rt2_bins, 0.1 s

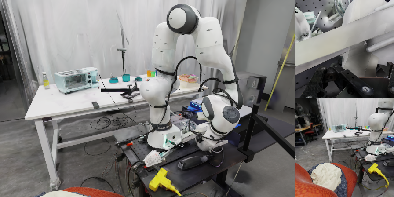R -154 -221 27, 53 -31 -79, -46 -89 4, 78. Camera -695 453 592, 82 -44 -36, -48 -88 0

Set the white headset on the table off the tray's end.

0 124 130 132 132 135 128 143
